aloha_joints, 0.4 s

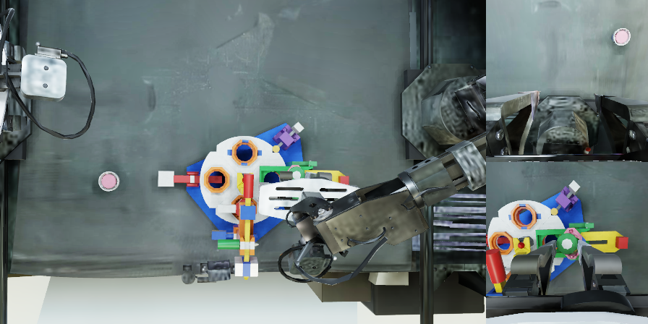R joints 28 6 8 -13 81 -55, -127 -131 155, 25 1 -97, -5 -100 -2, 28. L joints -3 -36 32 0 89 -4, -9 290 240, 0 -8 -100, -100 -1 0, 59. Camera -122 0 852, 3 -6 -100, 0 -100 6
[-0.046, -0.628, 0.561, -0.005, 1.552, -0.064, 0.93, 0.495, 0.112, 0.146, -0.225, 1.411, -0.959, 0.45]

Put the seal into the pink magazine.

[-0.046, -0.628, 0.561, -0.005, 1.552, -0.064, 0.94, 0.514, 0.126, 0.171, -0.225, 1.384, -0.940, 0.00]
